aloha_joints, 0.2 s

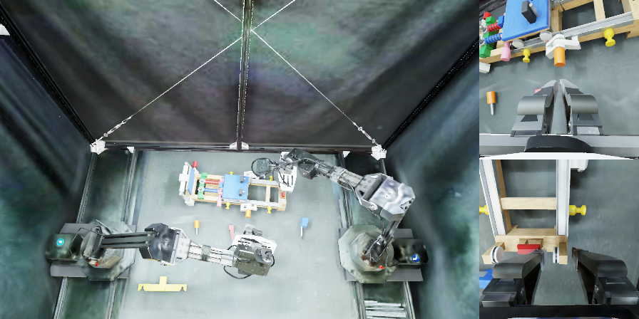R joints -42 13 15 2 60 -37, 257 -175 74, 0 1 -100, 100 -8 0, 31. L joints -7 49 -30 41 93 90, 82 -37 69, 69 19 -70, -10 -93 -35, 2. Camera -215 28 1236, 44 -2 -90, 1 -100 3
[-0.126, 0.858, -0.530, 0.716, 1.617, 1.569, 0.03, -0.738, 0.232, 0.261, 0.030, 1.053, -0.651, 0.50]

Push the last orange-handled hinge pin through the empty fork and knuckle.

[-0.053, 0.665, -0.276, 0.594, 1.459, 1.558, 0.02, -0.739, 0.200, 0.228, 0.029, 1.117, -0.647, 0.50]
